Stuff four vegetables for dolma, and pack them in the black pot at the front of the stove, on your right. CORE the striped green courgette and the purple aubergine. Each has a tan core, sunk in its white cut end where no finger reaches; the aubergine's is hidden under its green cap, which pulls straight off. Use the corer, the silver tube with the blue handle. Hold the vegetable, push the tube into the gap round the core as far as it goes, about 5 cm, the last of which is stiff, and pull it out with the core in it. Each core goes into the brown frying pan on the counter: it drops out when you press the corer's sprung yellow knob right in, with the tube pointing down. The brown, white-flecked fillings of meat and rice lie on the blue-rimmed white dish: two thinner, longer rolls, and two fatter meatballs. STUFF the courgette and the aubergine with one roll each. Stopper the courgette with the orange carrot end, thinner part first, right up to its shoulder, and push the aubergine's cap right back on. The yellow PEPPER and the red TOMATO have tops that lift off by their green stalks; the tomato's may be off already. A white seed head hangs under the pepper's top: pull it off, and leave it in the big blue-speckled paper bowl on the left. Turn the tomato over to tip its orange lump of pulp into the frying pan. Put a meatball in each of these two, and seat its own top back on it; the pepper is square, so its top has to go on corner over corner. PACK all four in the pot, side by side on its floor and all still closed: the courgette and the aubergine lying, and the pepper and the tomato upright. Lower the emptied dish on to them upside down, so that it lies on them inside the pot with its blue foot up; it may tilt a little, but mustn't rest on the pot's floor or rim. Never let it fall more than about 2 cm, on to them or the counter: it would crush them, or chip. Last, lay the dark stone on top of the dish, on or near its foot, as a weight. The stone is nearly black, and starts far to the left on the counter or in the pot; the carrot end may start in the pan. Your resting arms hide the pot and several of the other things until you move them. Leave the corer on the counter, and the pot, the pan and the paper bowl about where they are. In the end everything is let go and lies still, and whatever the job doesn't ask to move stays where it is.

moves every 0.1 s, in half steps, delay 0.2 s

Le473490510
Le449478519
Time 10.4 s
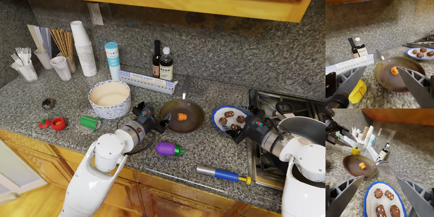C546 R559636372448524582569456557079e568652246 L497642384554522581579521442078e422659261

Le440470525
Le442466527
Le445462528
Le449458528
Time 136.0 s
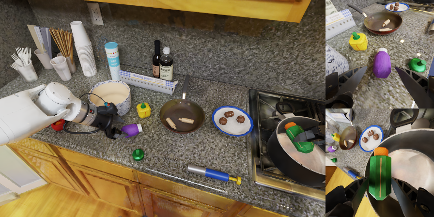C546 R609637336462588528592538507046e594564251 L460662371560577522534500406073e384582284

R495570497 L511518506
R493564497 L505508505500500500460
R493558497 L502500502500500500460
R493542497e498506509 L500496502502498500460
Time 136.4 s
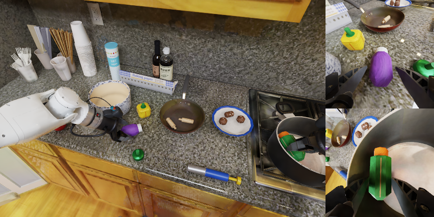C546 R609649336462588528592538507046e596568251 L462666372560577522534500406066e386582287

R495530497e495500507 L500498502502500500460
R499516496498500498514 L500498502500500500460
R498508498500500500511 L500496502500500500460
R498506498500500500509
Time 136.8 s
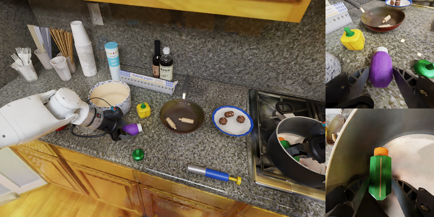C546 R609655336461588528592539507046e596570252 L462666372560577523534501406050e386582287

hold
hold
hold
R498486498
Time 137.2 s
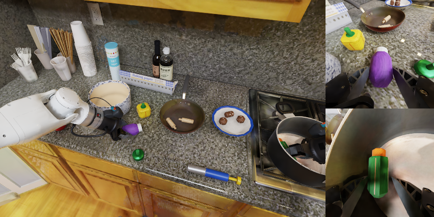C546 R609656336461588528592539507056e596570251 L462666372560577523534501406050e386582287

R498468498
R500444500
R500432502
R505450503
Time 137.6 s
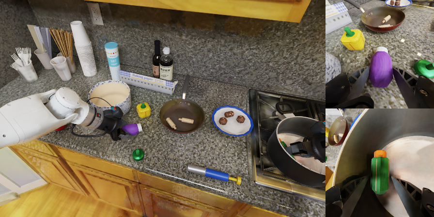C546 R608652335461588528592539507056e596568251 L462666372560577523534501406050e386582287

R505450503
R502440500500502498500
R501428506
R491436516509514496481
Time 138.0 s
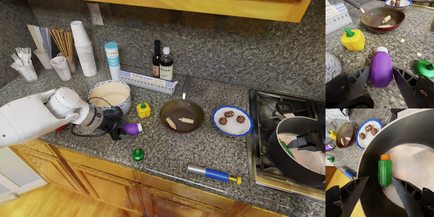C546 R608639336461588528592539506056e595563249 L462666372560577523534501406050e386582287

R486446528515526495481
R464446532520526498490e500454426
R463452535522528497500e492452434
R466466530517532494500
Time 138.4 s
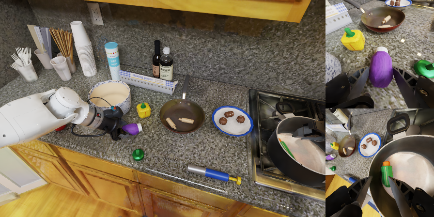C546 R605628341469585542593536495038e594556240 L462666372560577523534501406050e386582287

R464468532515532495500
R460476533513532493500
R461482535510534492500
R457492536505534493500e450452513
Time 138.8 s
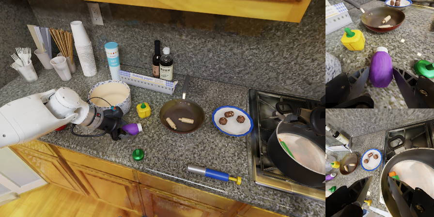C546 R599622350486580558591534475038e590547232 L462666372560577523534501406050e386582287

R457498538503534493500
R454502541503534493500 L502486500
R450506542501534494500 L502470500
R446512543501532496500e556578551 L519454492502506491490
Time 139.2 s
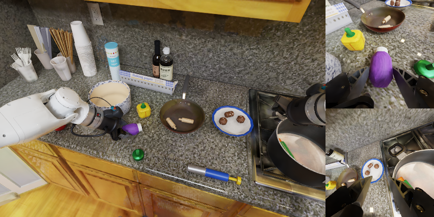C546 R593619359507577564582532452038e585543236 L462665372560577523535501406050e386582287

R442516545502534502500 L532446485503510485490
R444522543500534500500 L546464478504514481490
R447518546499534496500 L560480475505518476490
R447530546500532498500 L561494468505520474490
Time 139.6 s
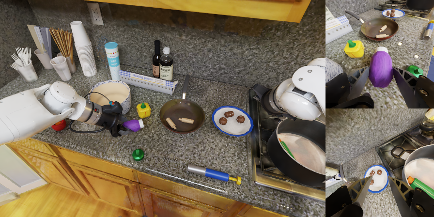C546 R585618367525575562569531435038e588551245 L466657371566572521530500405050e385581286

R445538547498530500500 L559496469505518474490
R452554541497526503500 L557494471505518476490
R455560538497524505500 L559494471505520476490
R466568530495520505500e460562568 L558494473503518477490
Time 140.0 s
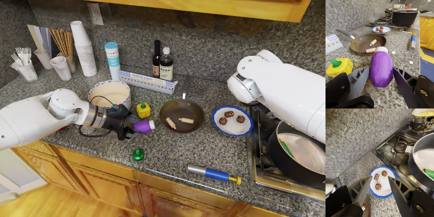C546 R577622376540574554551531420038e579557264 L479653365581557514517500401050e386584287

R467568528493516508500e466570559 L552498474503516477490
R472570522494516510500 L548498475504516479490
R474566522496514509500 L544498476502514481490
R476558520495512507500 L543496480502512483490
